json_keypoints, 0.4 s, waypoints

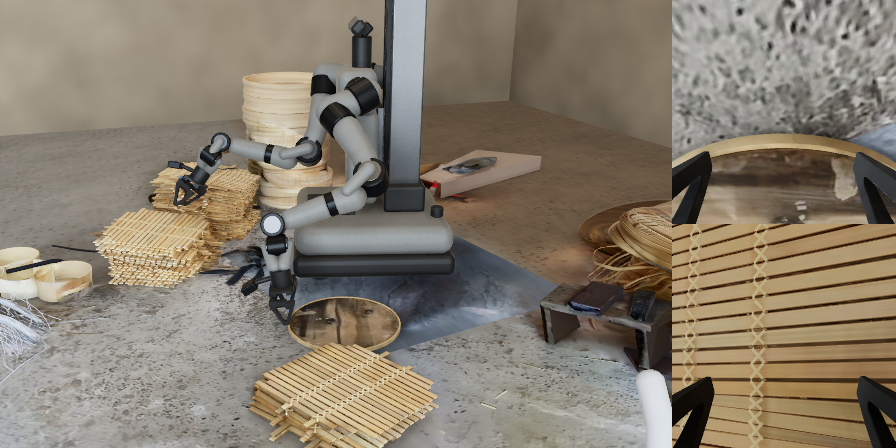R 617 -65 190, 59 17 -79, -14 -94 -31, 90. L 257 444 38, -12 0 -99, -4 -100 1, 90. Base. Camera 188 2126 908, -4 -94 -34, -100 4 0
{"right": {"points": [546.2, -85.1, 284.4, 624.5, -12.8, 206.6, 609.7, -116.3, 172.9]}, "left": {"points": [271.8, 444.8, 157.1, 254.6, 389.5, 38.6, 259.3, 499.2, 37.5]}, "base": [0.0, 0.0, 0.000]}

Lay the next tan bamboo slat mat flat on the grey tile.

{"right": {"points": [546.3, -85.0, 284.4, 624.5, -12.9, 206.5, 609.9, -115.9, 173.1]}, "left": {"points": [287.6, 447.4, 200.6, 271.6, 394.9, 80.8, 277.0, 503.9, 82.0]}, "base": [-0.2, 0.1, 0.000]}
